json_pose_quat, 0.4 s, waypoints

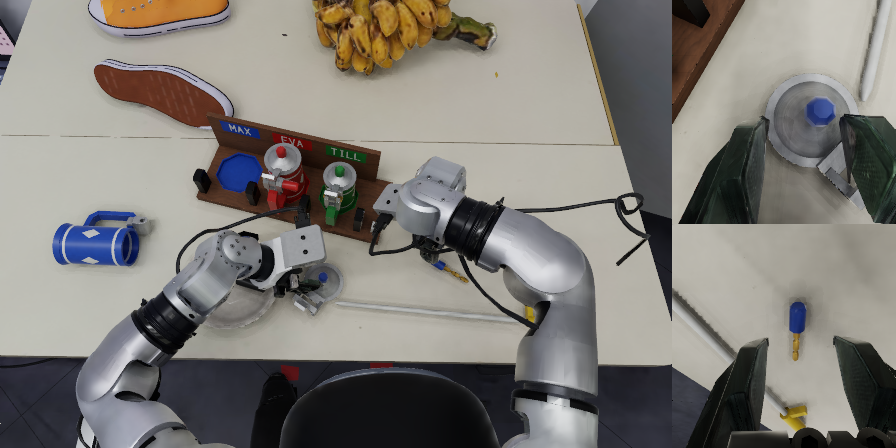R 296 -135 60, -11 -14 -98, 82 -57 -1, 39. L 274 51 38, 8 -64 -76, -99 -14 1, 39. Camera 79 30 678, 39 -2 -92, -5 -100 0
{"right": {"position": [0.296, -0.135, 0.060], "rotation": [0.038, 0.883, 0.461, -0.084], "gripper": 0.039}, "left": {"position": [0.274, 0.051, 0.038], "rotation": [0.232, 0.709, -0.615, 0.257], "gripper": 0.039}}

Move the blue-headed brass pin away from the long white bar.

{"right": {"position": [0.294, -0.140, 0.041], "rotation": [0.040, 0.884, 0.458, -0.084], "gripper": 0.038}, "left": {"position": [0.274, 0.071, 0.058], "rotation": [0.223, 0.709, -0.617, 0.259], "gripper": 0.044}}
